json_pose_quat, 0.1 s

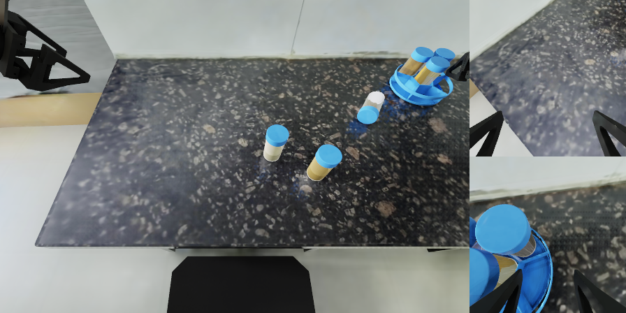R 705 -600 76, 66 -11 -74, -16 -99 0, 56. L 560 329 211, 46 -48 -75, -71 -70 1, 99. Base. Camera 219 25 458, 50 0 -87, 0 -100 0
{"right": {"position": [0.705, -0.600, 0.076], "rotation": [0.030, 0.931, -0.075, 0.356], "gripper": 0.056}, "left": {"position": [0.560, 0.329, 0.211], "rotation": [0.141, 0.862, -0.359, 0.328], "gripper": 0.099}, "base": [0.000, 0.000, 0.000]}

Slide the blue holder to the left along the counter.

{"right": {"position": [0.704, -0.600, 0.069], "rotation": [0.030, 0.931, -0.075, 0.355], "gripper": 0.057}}
